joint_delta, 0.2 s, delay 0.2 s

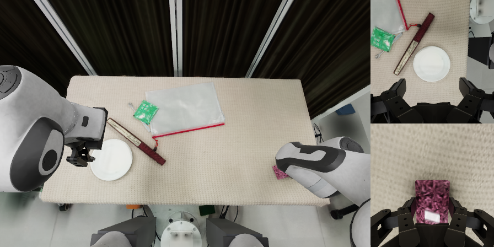R joints -15 8 -15 -158 9 165 -11, 318 -454 32, -2 1 -100, -95 -30 1, 51. L joints -1 -41 0 -153 1 113 45, 337 249 317, 3 1 -100, -100 2 -3, 85. Camera 187 -7 874, 36 -1 -93, 2 -100 1

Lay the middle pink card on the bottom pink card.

R506497502484500528518499
